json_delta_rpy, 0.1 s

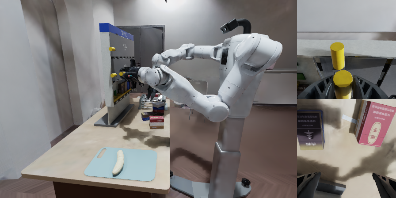R 483 -64 185, 24 21 -95, -42 90 10, 66. L 609 92 356, 86 -50 -1, 0 -1 100, 20. Camera 317 903 447, 17 -95 -27, -98 -17 0

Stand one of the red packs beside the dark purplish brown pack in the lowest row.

{"right": {"position": {"x": -9.4, "y": 8.6, "z": -7.8}, "rotation": {"roll": -1.4, "pitch": 1.9, "yaw": -1.3}}, "left": {"grip": 0.18}}
